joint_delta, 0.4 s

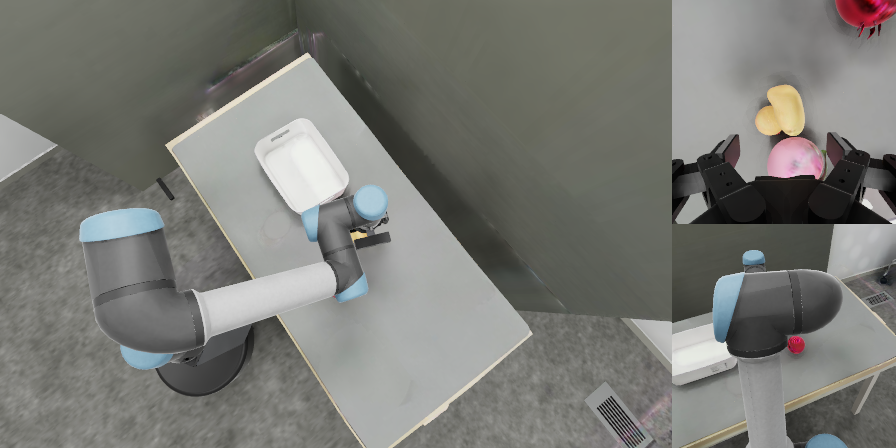R joints -140 -65 96 -121 -90 94, 497 -388 110, 0 1 -100, -58 81 1, 78. Camera 281 -394 1115, 19 8 -98, 37 -93 0

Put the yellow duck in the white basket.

R499506501489498465507
